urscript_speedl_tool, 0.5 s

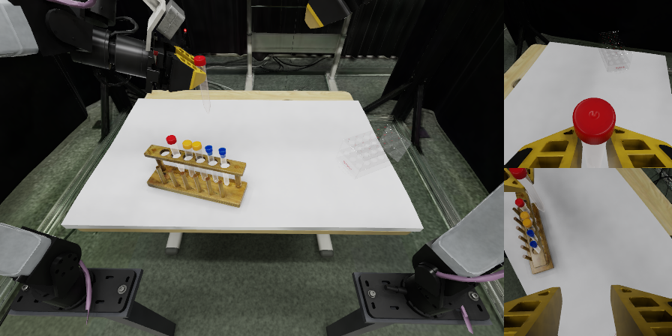R 99 112 405, -56 76 34, 52 0 86, 33. L -101 207 415, 89 39 23, 25 0 -97, 15. Camera 466, -1 75 66, 100 1 0

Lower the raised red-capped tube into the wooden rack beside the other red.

speedl(in_tool([-0.021, 0.001, -0.039, 0.00, 0.00, 0.00]), a=5) # right
rq_move(164) # right
speedl(in_tool([-0.078, -0.008, -0.099, 0.07, -0.01, -0.05]), a=5) # left
rq_move(230) # left
